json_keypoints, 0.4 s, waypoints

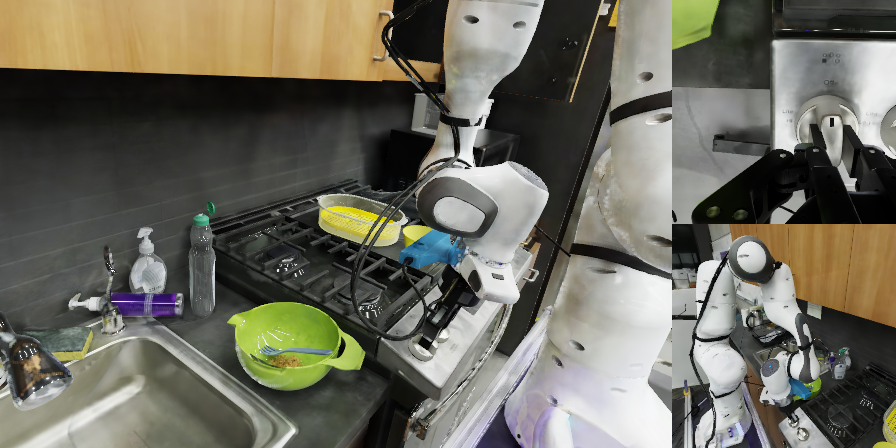R 230 -81 61, 24 4 -97, 6 -100 -2, 19. Camera 17 528 522, 55 -74 -38, -77 -63 11
{"arm": {"points": [200.9, -85.2, 177.3, 228.4, -61.4, 61.3, 230.8, -100.2, 60.4]}}

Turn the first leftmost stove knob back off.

{"arm": {"points": [196.9, -86.5, 195.4, 223.4, -50.7, 79.7, 228.0, -112.3, 78.2]}}
